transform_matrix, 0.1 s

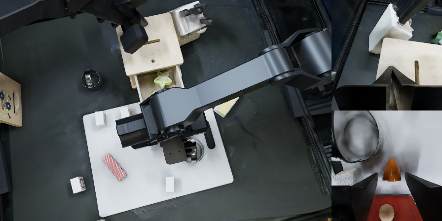R -19 -42 30, 0 0 -100, 1 100 0, 50. L 257 -48 123, 4 -61 -79, -99 -12 4, 0. Camera -119 -11 704, 23 -6 -97, -25 -97 0
right matrix: -1.000 0.010 0.001 -0.019 0.010 1.000 0.000 -0.042 -0.001 0.000 -1.000 0.030; gripper: 0.050
left matrix: 0.120 -0.992 0.040 0.257 -0.783 -0.119 -0.610 -0.048 0.610 0.042 -0.791 0.123; gripper: 0.000

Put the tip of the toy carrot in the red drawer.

right matrix: -1.000 0.012 0.001 -0.019 0.012 1.000 -0.002 -0.042 -0.001 -0.002 -1.000 0.025; gripper: 0.052
left matrix: 0.127 -0.992 0.018 0.254 -0.799 -0.113 -0.590 -0.048 0.587 0.060 -0.807 0.116
